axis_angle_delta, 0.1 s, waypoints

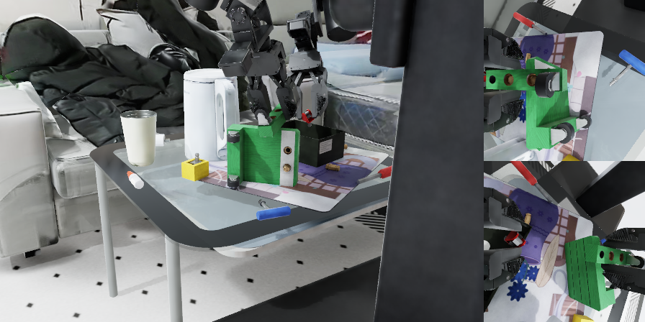R 322 -150 126, -49 34 -80, 74 65 -17, 26. L 241 -1 158, 9 -39 -92, 83 53 -15, 30. Camera -527 573 387, 80 -50 -33, -53 -85 0

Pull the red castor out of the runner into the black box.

right position: -0.5 -3.3 -2.5; rotation: -0.79 -0.01 0.61 2.5; gripper: 0.0
left position: 0.1 0.0 0.0; rotation: 0.33 -0.47 0.82 0.2; gripper: 0.0
